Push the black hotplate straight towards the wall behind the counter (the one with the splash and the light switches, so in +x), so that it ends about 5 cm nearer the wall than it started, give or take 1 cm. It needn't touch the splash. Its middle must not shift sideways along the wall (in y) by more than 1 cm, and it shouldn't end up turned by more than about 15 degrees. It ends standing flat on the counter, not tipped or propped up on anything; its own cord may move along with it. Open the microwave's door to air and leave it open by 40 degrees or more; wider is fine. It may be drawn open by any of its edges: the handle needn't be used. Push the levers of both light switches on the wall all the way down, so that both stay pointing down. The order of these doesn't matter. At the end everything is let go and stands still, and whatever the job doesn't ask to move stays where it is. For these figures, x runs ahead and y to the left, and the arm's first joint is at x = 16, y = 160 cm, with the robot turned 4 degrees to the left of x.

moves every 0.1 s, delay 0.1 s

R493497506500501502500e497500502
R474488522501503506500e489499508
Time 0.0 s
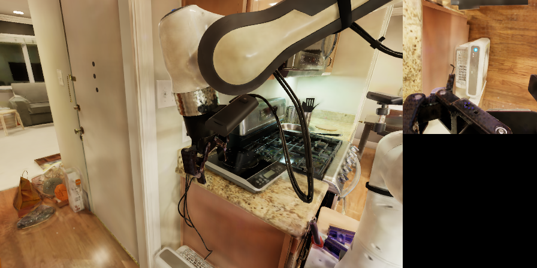C519 R509562358522596515442525423087e606462325

R448475549502506513500e477499517
R423459585505511519500e463499530
R437466574504509515500e465500528
R429460598505512517500e456502539
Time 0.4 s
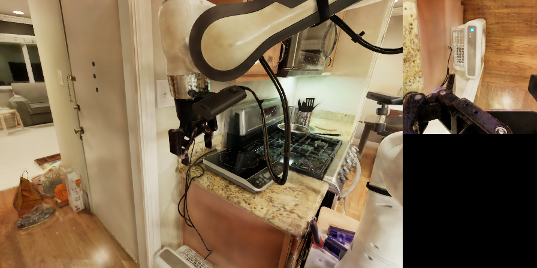C519 R495553374508598517433518428087e602462329

R426452626508515520500e452506548
R442461603507512516500e461506539
R447453628510515518500e459510546
R456447647513517519500e460514551
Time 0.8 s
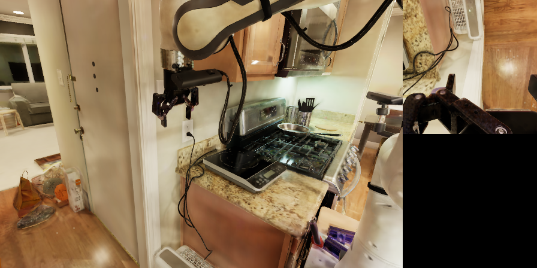C519 R479541407492597524422509438087e592463340

R468457615511513515500e469512540
R479454626513514514500e471515544
R489455625514514514500e474517545
R495454621514514513500e478518543
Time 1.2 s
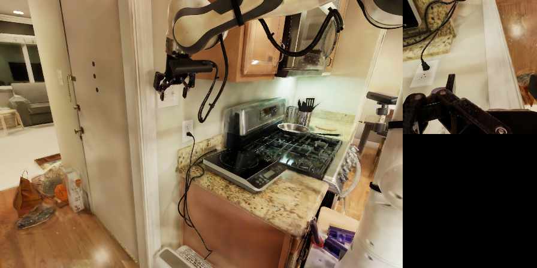C519 R474530441482591537414504450087e585466351

R499464595511511510500e483516536
R497477557507507506500e487511524
R493487526504503503500
R492491509502502502500
